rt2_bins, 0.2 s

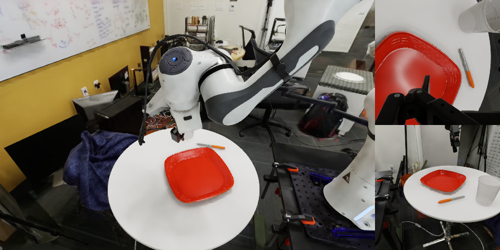R 569 -64 195, 1 -50 -87, -37 -81 46, 87. Camera 461 462 601, 17 -79 -58, -98 -22 1

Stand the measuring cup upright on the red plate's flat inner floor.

0 140 107 129 136 124 110 1
